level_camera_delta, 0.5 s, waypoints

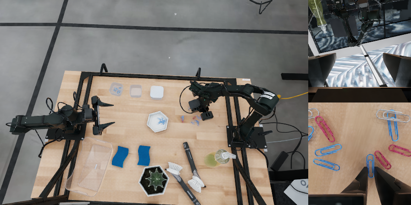R 294 1040 404, 0 100 0, -24 0 97, 8. L -188 850 299, 99 -3 12, -12 -17 98, 80. Camera 1052, 2 92 39, 100 -2 0

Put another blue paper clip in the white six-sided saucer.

R432451479499505500492 L500500500500500500500
